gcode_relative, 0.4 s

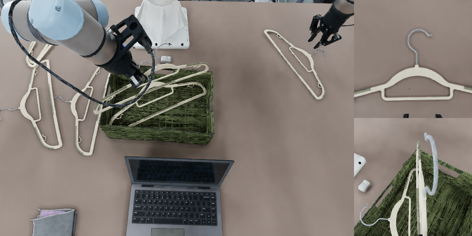R 467 -64 269, -20 41 -89, 90 44 0, 6. L 190 640 114, 0 0 -100, 93 37 0, 37. Camera 855 -11 824, -42 7 -91, 5 100 5

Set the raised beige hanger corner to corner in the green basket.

T1 G91 G1 X-4.4 Y10.1 Z-39.3 A0.7 B0.3 C-0.4 S0.2
T2 G91 G1 X-17.1 Y38.7 Z-41.0 A0.1 B0.1 C0.5 S20.3
